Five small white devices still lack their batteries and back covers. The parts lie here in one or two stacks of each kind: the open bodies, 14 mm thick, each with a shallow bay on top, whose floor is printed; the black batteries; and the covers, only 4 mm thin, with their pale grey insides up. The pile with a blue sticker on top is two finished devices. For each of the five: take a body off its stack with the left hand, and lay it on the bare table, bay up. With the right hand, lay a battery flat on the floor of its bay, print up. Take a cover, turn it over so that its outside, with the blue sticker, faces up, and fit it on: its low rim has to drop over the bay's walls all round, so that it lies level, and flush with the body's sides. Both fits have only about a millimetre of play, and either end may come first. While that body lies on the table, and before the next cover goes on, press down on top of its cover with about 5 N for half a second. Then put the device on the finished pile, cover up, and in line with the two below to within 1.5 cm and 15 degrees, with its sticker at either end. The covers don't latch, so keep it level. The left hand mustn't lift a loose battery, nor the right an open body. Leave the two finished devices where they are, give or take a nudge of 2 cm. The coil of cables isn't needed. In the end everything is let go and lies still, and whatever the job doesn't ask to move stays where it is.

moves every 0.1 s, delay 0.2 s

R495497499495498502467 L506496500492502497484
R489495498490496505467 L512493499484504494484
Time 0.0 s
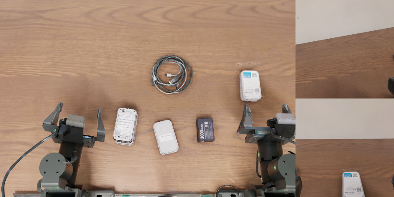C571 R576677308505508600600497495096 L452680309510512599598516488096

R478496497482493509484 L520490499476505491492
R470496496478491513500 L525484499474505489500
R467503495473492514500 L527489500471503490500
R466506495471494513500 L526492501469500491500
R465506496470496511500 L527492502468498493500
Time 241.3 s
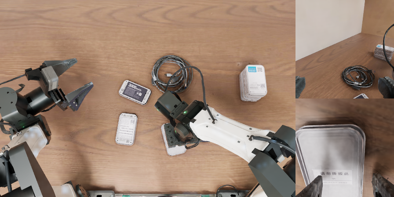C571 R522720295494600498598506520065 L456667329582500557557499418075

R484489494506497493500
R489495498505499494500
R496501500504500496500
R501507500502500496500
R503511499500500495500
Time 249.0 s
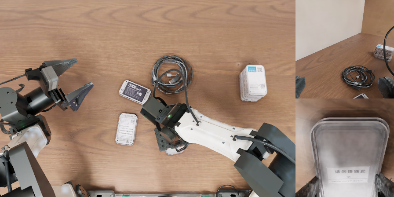C571 R517721293501600499597499525059 L456667329582500557557499418075

R503503498
R503502498
R503502498
R503502498
R503502498
R503502498
R502502498
R502502499
R502502499
R502502499
R501502499
R501502499
R501502499
R501502499
R501502499
R501502499
R501502499
R499495501502501502504
R496488503503501504500
R494480505505501506490
R490472508508500509490
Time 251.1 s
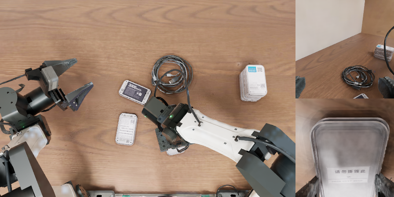C571 R518721292501600499597500525059 L456667329582500557557499418075

R488461512508500518504
R489453514507500525500
R490452516507497535490
R489455514508493542490
R490457509511489544504
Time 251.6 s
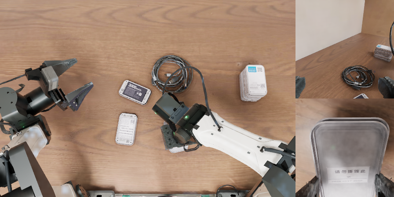C571 R520712295482598506596516521059 L456667329582500557557499418075

R490457506513485544500
R489455504518481542490
R489453504522479541490
R489451502526478538504
R491451501530477535500
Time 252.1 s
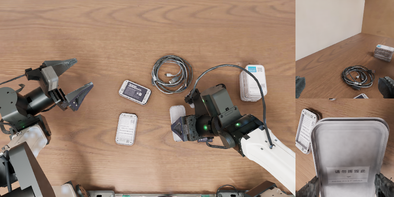C571 R522703302434573519574558535059 L456667329582500557557499418075

R492451500533476532490 L514500494500505500500
R494452499535476529490 L529499487500511500500
R496454497537476524504 L548499479500518500500
R498460495536476520500 L560499471499523500500
R499463495537477516490 L565500467499526500500
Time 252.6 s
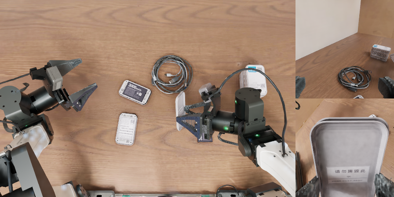C571 R522689307408530526539555574059 L464667327587500550550500413075

R501465496537477513490 L565501466499526500500
R498470496533479509504 L564502467498526500500
R495473497531481505500 L563502468498525500500
R486476498523486503490 L556501475499520500500
R479476502518490502490 L549499484500514500500
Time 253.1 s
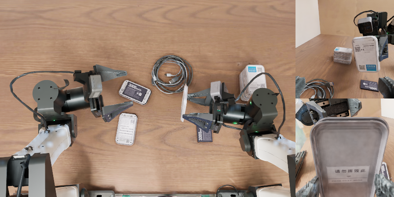C571 R522678308401504512513517598059 L492667314599501513513499401075

R482481503512494501504 L538499496500506500500
R488483505510496501500 L531499504
R493485507508499501490 L518500508
R494485507508499501490 L509500509502497500500
R494485507507499501504 L503500508
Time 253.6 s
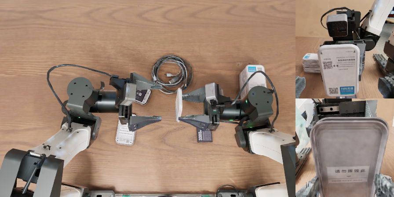C571 R518676307400502505505507600059 L508667307600501498498497400075

R494485507507499501500 L503500506
R496488505506499501490 L503499505
R498492503504500501490 L503499505
R499495502502500501504 L502500504
R499497501 L501501502
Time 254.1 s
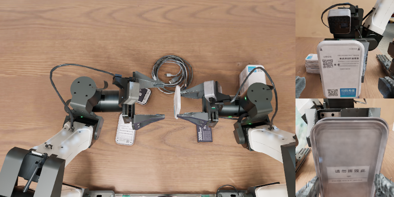C571 R517673308400501504504503600059 L509666309600501500500499400075

R500498501500500500490
hold
R500500501499500500504
hold
R500500500500500500490
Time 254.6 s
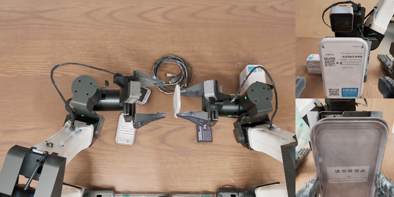C571 R517672308400501504504501600059 L509667309600501501501499400075

L508501500499501500500
R500500500500500500504 L516502500498501500500
L518502500
R500500500500500500490 L516501502
L510499503
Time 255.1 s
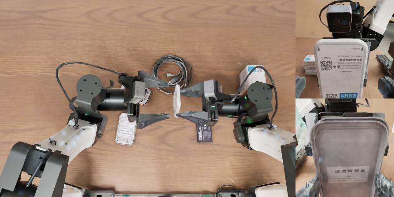C571 R517672309400501504504501600059 L513667309600501498498498400075

R500500500500500500504 L506499503
L503499503
R500500500500500500490 L501500502
hold
R500500500500500500504
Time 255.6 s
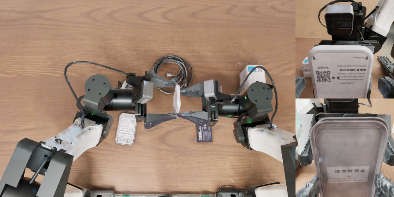C571 R517672309400501504504501600059 L516667309600501499500498400075

hold
R500500500500500500490 L500501500499499500476
L500501500499499500476
R500500500500500500504 L500501500499500500488
L500501500499500500493
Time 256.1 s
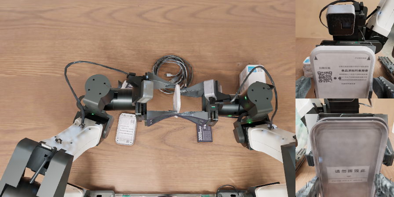C571 R517672309400501504504501600059 L516667309600501500500498400060

R500500500500500500490 L500501500499500500493
L500501500499500500493
R500500500500500500504
hold
R503500499500500500490
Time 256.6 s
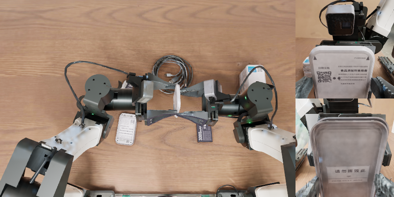C571 R517672309400501504504501600059 L516667309600501500500498400060

R505500499
R508500499500500500504
R509500498
R510500498501500500490
R511500498
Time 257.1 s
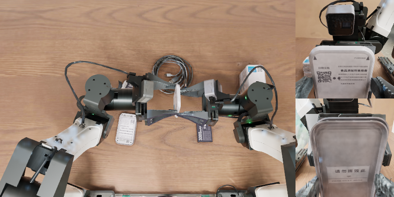C571 R517672309400501504504502600059 L516667309600501500500497400060

R509500499501500500504 L498501499
R508501498 L498501499
R505502497499499500490 L498500499
R504502496 L498500499
R504503497498499500504 L498500499
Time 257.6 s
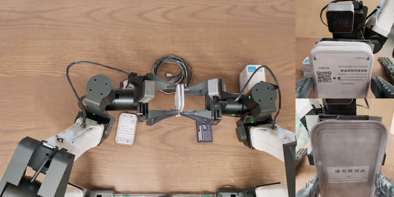C571 R519672309400500504504500600059 L517667309600501500500497400060

R504504497
R502504497498500499490
R501505497
R501503497500500500504
R501499498
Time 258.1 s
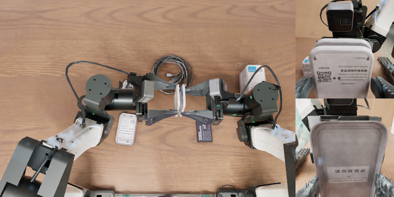C571 R520673309400501504504503600059 L517667309600501500500497400060

R501500499500500500490
hold
R500501500499500500504
hold
R500500500500500500490
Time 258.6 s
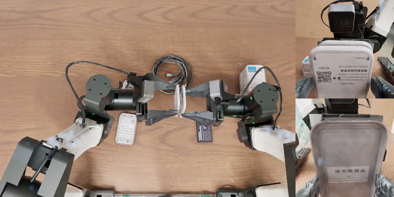C571 R520672308400501504504501600059 L516668309600501500500497400060

hold
R506500505500503500504
R513500510500506500500
R522499517500510500490
R526499519500512500490
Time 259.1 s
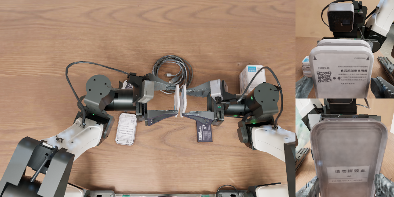C571 R522672310400501507507501600059 L516668309600501500500497400060

R515506509489511499504
R503513498477509499500
R495515491472510497490 L492509509501491505504
R493516492471512495490 L484519518502483511500
R491517492471512491504 L477524527510477520500
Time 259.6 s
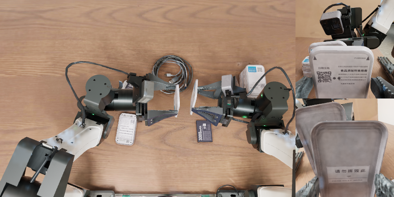C571 R528678311402506519520528594059 L516669309600503501501492400060

R491518493470513489500 L474525535517476528500
R492518495472513485490 L473522540523482535500
R492515499475513482490 L474514547528487539500
R492513502477513478504 L474512548527495542500
R493513502479513475500 L473515545523500544500
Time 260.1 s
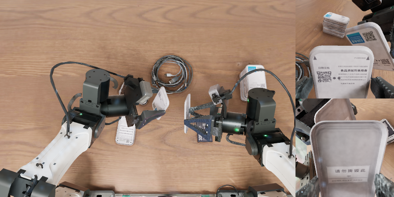C571 R524689302408534520539568563059 L505685316588542523529493405060

R494515502481513472490 L474519544518507545500
R495516502482514469490 L474524541513511545500
R495518502485514466504 L476523539510517544500
R496522502486513463500 L477522537507520543500
R497523502490513460490 L480521535503525541500
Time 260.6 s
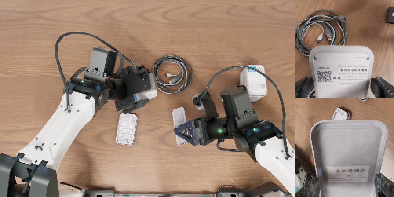C571 R521698295430571508569564533059 L493694327553581523520515403060

R497523503494512459490 L481522533500527539500
R497523503499510460504 L483523532498529535500
R498525504503509461500 L485524530496530532500
R499528507506507470490 L494529521497526524500
R500531510507505480490 L502534515499522517500
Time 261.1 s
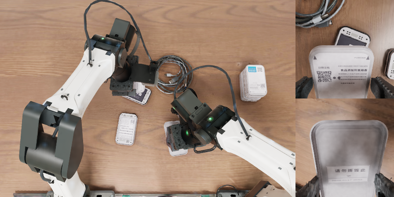C571 R519709288478597495595523520059 L484702336513599504484506401060

R503526509505504486504 L509531504498516510500
R504522506502502490500 L515526501497513506500
R503515503501501492490 L515518501498509504500
R501510503501500495490 L514513503499507502500
R500506503502499496504 L511508505501505501500
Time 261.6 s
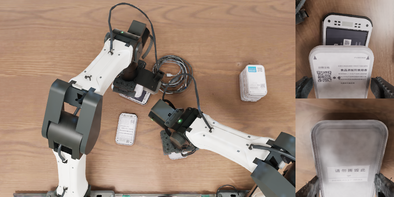C571 R520720289497600496599503516059 L485713336499600496466496406060

R499504503502499497500 L509505507501504501500
R499503503502499497490 L508505506501503501500
R498503503502499497490 L509505507501503501500
R498503503502499498514 L509506506501503500500
R498503503502499498514 L507505504
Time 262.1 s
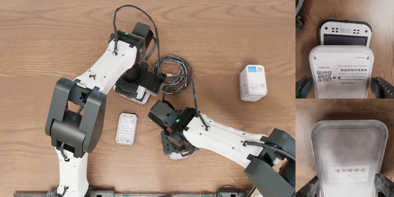C571 R521721289499600496599502515059 L486713336498600497464496407060

R498502503502499498509 L503503502
R498501503 L502501503
R497499503 L501500502
R497499503
R495492505503499502500
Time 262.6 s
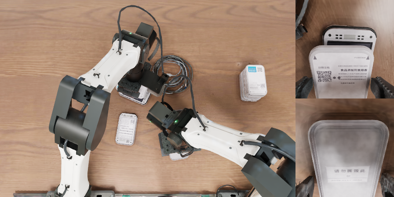C571 R521722289501600497599499516072 L487714337498600496462496408060

R493486506504499505500
R491478507506499508500
R490471508508500510500
R504467518507506509506
R521470526505513506506
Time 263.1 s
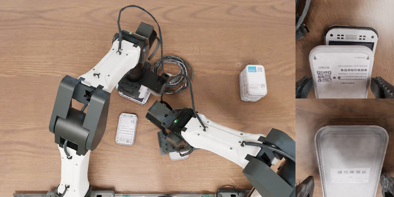C571 R519719290498600501599502516072 L487714337498600497462496408060

R538470536503520503500
R546469541502522502500
R542467549502508500500
R538467552502492499500
R526473548501473497500
